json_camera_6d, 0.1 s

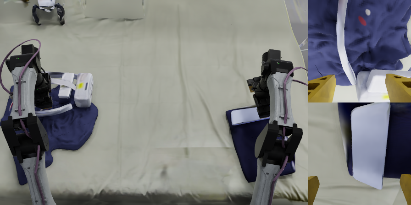R 391 -3 1171, 4 42 91, 18 89 -42, 93. L -405 -20 1171, -1 42 91, -21 -89 40, 56. Camera 1119, 2 -55 -83
{"right": {"position": [0.391, -0.003, 1.171], "rotation": [0.984, -0.176, 0.038, 0.176, 0.891, -0.419], "gripper": 0.093}, "left": {"position": [-0.405, -0.020, 1.171], "rotation": [-0.978, 0.185, -0.097, -0.208, -0.890, 0.405], "gripper": 0.056}}

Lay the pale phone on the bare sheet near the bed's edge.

{"right": {"position": [0.393, 0.008, 1.174], "rotation": [0.982, -0.186, 0.018, 0.172, 0.862, -0.477], "gripper": 0.094}, "left": {"position": [-0.405, -0.008, 1.165], "rotation": [-0.970, 0.201, -0.134, -0.241, -0.859, 0.452], "gripper": 0.056}}
